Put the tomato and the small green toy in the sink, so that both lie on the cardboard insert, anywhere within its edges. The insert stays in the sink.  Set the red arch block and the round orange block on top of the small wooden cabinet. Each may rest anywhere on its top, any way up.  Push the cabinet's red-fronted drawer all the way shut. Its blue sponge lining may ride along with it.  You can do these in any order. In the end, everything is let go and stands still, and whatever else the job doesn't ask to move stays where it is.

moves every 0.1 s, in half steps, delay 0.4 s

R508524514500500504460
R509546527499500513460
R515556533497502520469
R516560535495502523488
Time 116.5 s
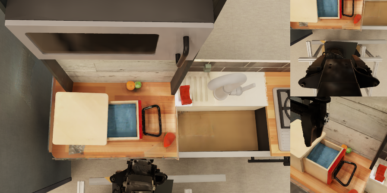C578 R506643238502600499400502499052

R517560538497504524500
R517560538496504526500
R517558538496504526500
R518556539498504527500
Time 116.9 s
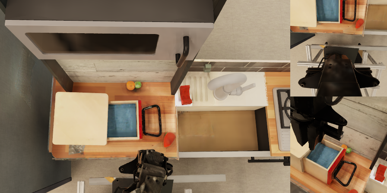C578 R509652243495600500400495497008

R519556542498504527500
R518556544498504527500
R516552543498502527500
R516554543499502525500
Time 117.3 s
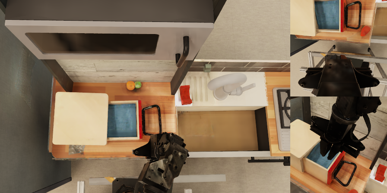C578 R513663251478598500402478498006

R520554545499504525500
R516556543499502525500
R511560544499504525500
R503562542499504525500
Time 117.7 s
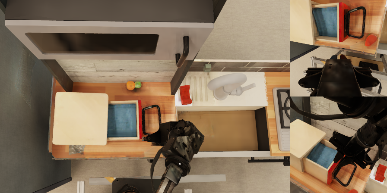C578 R517675259461592498408461498006

R501562540500502523500
R501536526499502513500
R483536516497502512500
R465546516501500514500
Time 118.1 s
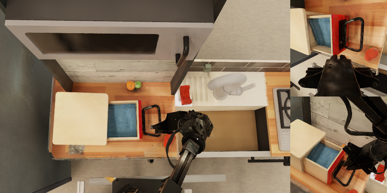C578 R519686266446584498416445499006

R459554517498500515500
R449530511495500509500
R443508505
R431498502
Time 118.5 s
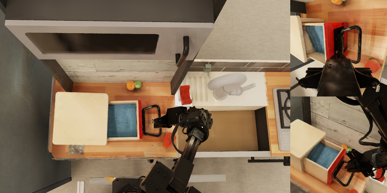C578 R518695271437578499422437499006

R424496505
R435496503
R433496502
R433498502
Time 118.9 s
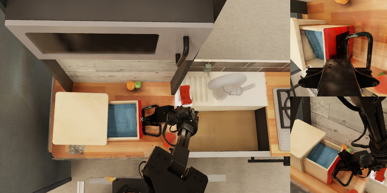C578 R510701272434575498425434499006

R432498501
R452496499
R462496500
R462498500
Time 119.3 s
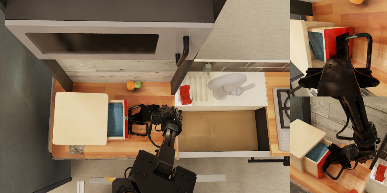C578 R499701273434575499425434500005

R461498499
R465498500
R471498501
R472498499
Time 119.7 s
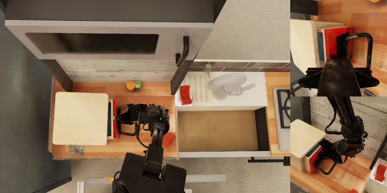C578 R491701273434575498425434499005

R474498501
R474498501
R475498499
R479498499
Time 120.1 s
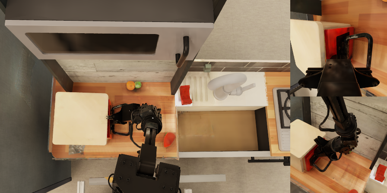C578 R487701273434575498425434499005

R486498501
R487498499
R487498499
R487498499
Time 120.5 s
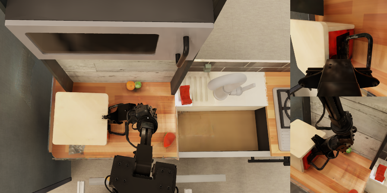C578 R484701274434575498425434499005

R487498499
R488498500
R489498498
R493498500
R491498499
R515492502500504493500
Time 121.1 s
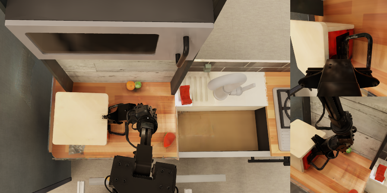C578 R484701274434575499425434500005

R538482502502508485500
R551472512509508477532
R562470521511514474532
R563470531511520470519
R560470536513520468500
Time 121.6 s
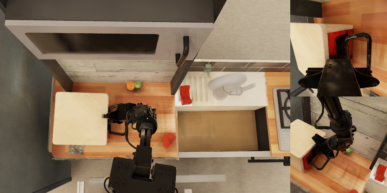C578 R484700274436576500424436503005

R552476546513518468500
R543484549513514468500
R535494554513514468500
R528502554510514469500
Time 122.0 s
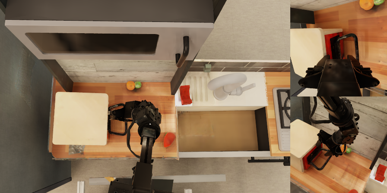C578 R492695277450586508414450508035

R521514555509514470500
R514522553509516470500
R499532539506514471500
R495534527507510474500
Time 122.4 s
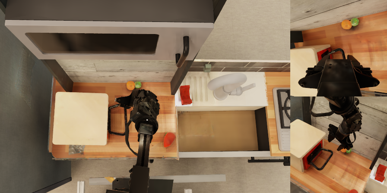C578 R499692286472594519407468516035

R496530518505508480500
R502524515505504484500
R508522514505504489500
R509520512502504492500
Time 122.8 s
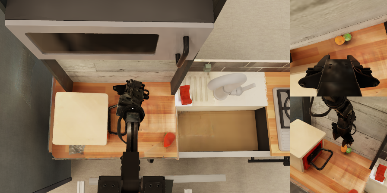C578 R499697295494596526405486527035

R511514513502502492500
R511512513503502490500
R509512512504502493500
R510514511504502493500
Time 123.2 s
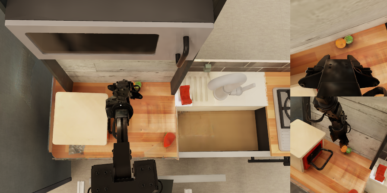C578 R497702297503596528405494531035

R511512509502502492500
R509506508
R512502507
R514498508
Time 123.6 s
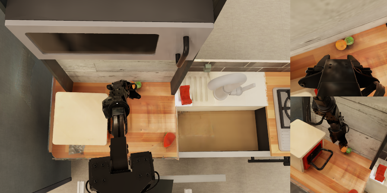C578 R497705298508595529406498533035

R514498508
R514500508
R514500508
R509500505
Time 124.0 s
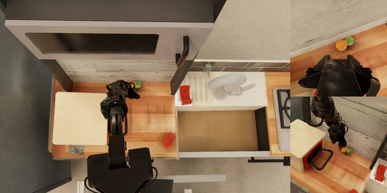C578 R497706298510595529406499533035

R508500502
R506500501
R503500502
hold
hold
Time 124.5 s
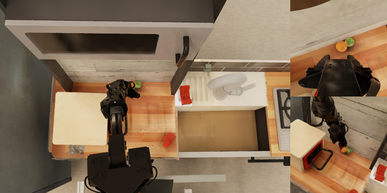C578 R497706299510595530405500532035

hold
hold
R508514502
R510522506500502500500
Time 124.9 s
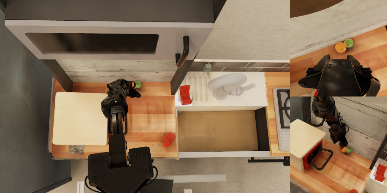C578 R497706299510595530405500532035

R511526505
R507518504
R505514503
R501512505502502501500
R502514504
R503514502
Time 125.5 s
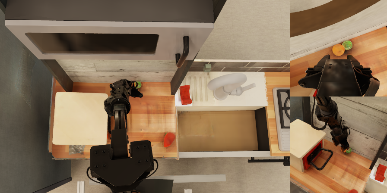C578 R499710300511595530406500533035

R505514503
R502510504
R501504503
hold
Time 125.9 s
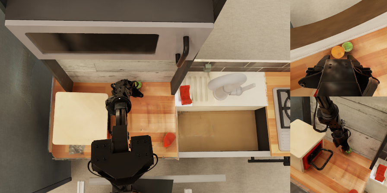C578 R500713301511595530406500534035

hold
hold
hold
hold
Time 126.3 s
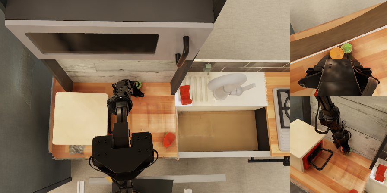C578 R500714301511595530406500534035

R500500500500500500465
R500500500500500500465
R500500500500500500475
R500500500500502500475
R500500500500500500475
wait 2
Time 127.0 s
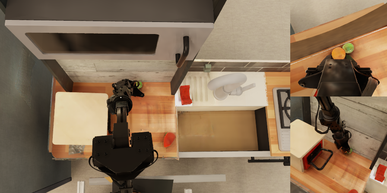C578 R500714301511595530406500534026

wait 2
R493476489497500501490
R487448478496498500490
R487418471
R488404467
R477400458499492502490
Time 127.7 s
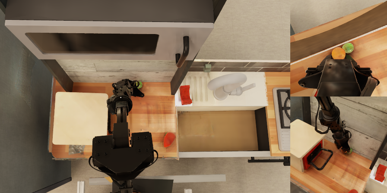C578 R500714301511595530406500534026

R465402450499486502490
R445416441499476502490
R432428435499468502490
R429460440499472502490
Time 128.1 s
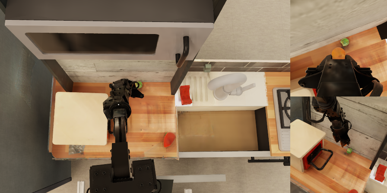C578 R499698296511595529406501533026

R436486454500478500490
R445498460498482499490
R463500468497488498490
R476512481498492499490
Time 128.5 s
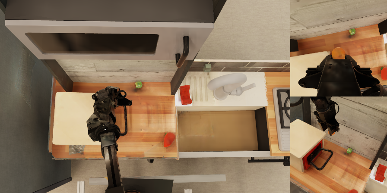C578 R488682286506595531401500516026

R483524490498494499490
R485526491498494499490
R486522492499494497490
R489518491
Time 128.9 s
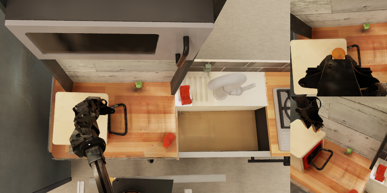C578 R478681280502595531400500506026

R491516492498496499490
R491516495500494500490
R490516494
R491516492
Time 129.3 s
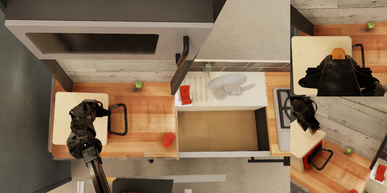C578 R476685279501595531400500503026

R495512492
R497506493
R499504495498498499525
R499504495498498499525
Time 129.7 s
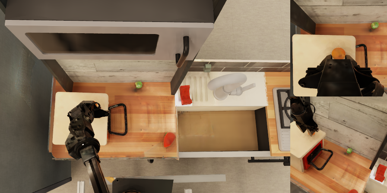C578 R474687279500595532400500501026

R499504495498498499521
R498504496498498499505
R499502497
hold
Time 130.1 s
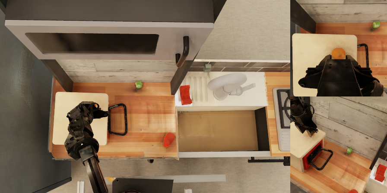C578 R474688279500595532400500500038

hold
hold
hold
hold
